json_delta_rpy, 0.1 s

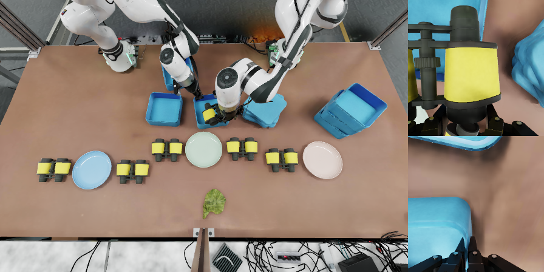R 263 -7 50, -5 37 -93, -99 -15 0, 6. L 445 141 124, -7 16 -98, -29 94 17, 48. Camera 823 19 936, -33 -1 -94, 0 100 -1

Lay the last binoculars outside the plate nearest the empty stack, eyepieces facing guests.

{"right": {"position": {"x": 0.9, "y": 1.0, "z": -0.7}, "grip": 0.33}, "left": {"position": {"x": 7.2, "y": 12.8, "z": 0.0}, "rotation": {"roll": 0.0, "pitch": 0.1, "yaw": 3.3}, "grip": 0.09}}
